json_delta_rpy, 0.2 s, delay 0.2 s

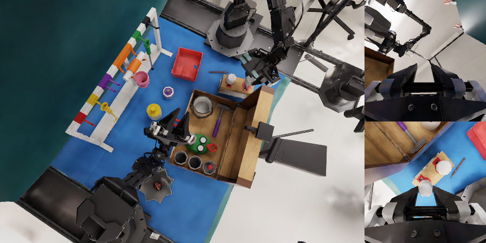R -173 -264 118, 14 22 -97, 87 -49 1, 36. L -20 22 226, 1 -91 42, 71 30 63, 35. Camera -118 201 891, 12 -22 -97, -87 -49 0

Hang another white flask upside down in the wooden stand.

{"right": {"position": {"x": -0.6, "y": -0.2, "z": -6.8}, "grip": 0.33}, "left": {"grip": 0.52}}
